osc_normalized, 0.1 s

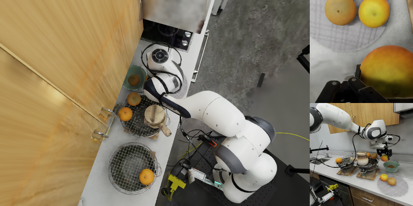R 654 -110 396, 14 -1 -99, -12 99 -3, 73. Camera 353 220 1510, 18 -20 -96, -76 -65 0

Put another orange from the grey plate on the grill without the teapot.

[-0.044, 0.072, 0.115, -0.007, 0.006, -0.010, 0.26]
